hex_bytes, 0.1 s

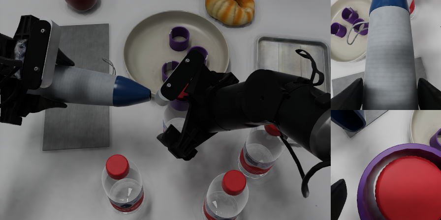R 24 575 279, -46 84 29, 56 2 83, 84. L -153 511 304, 50 84 22, -14 33 -93, 54. Camera 688, 0 89 45, 100 0 0

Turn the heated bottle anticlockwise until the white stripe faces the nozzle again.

8007FF8007608008BB27A800800800800800800B3E
